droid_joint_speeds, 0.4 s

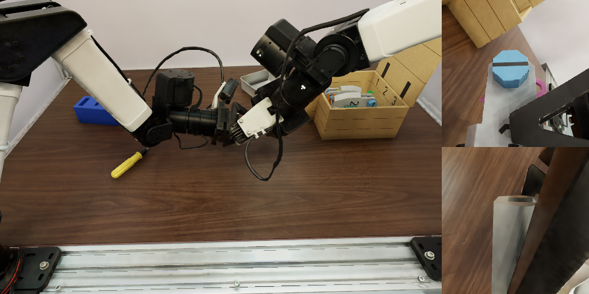R joints 56 97 64 -26 13 -74, 268 -78 94, 48 28 -83, 66 51 55, 43. L joints -48 124 57 52 40 -47, 264 -54 81, 2 -98 -21, -54 -19 82, 55. Camera -215 10 454, 75 1 -66, -1 -100 -3

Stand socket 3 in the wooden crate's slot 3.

[0.00, 0.00, 0.00, 0.00, 0.00, 0.00, 0.56, 0.00, 0.00, 0.00, 0.00, 0.00, 0.00, 0.84]
